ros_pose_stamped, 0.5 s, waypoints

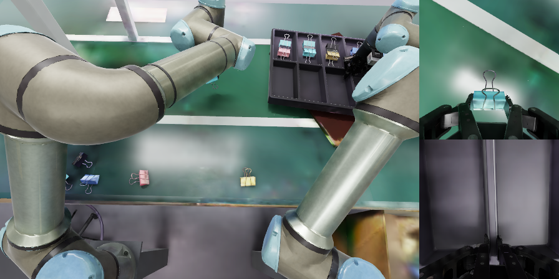R 756 -584 52, -1 1 -100, 19 98 1, 13. L 686 23 97, 0 0 -100, -45 89 0, 52. Camera 79 19 748, 44 0 -90, 2 -100 1
right_pose: {position: {x: 0.7555, y: -0.5836, z: 0.0522}, orientation: {x: -0.094, y: -0.996, z: -0.005, w: 0.005}}
right_gripper: {position: 0.0127}
left_pose: {position: {x: 0.6862, y: 0.0228, z: 0.0966}, orientation: {x: 0.233, y: -0.972, z: -0.001, w: 0.001}}
left_gripper: {position: 0.0520}

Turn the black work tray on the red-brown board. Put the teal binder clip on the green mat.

right_pose: {position: {x: 0.7441, y: -0.5456, z: 0.0585}, orientation: {x: -0.240, y: -0.971, z: -0.003, w: 0.000}}
right_gripper: {position: 0.0004}
left_pose: {position: {x: 0.5711, y: 0.0543, z: 0.0966}, orientation: {x: 0.234, y: -0.972, z: -0.001, w: 0.001}}
left_gripper: {position: 0.0364}
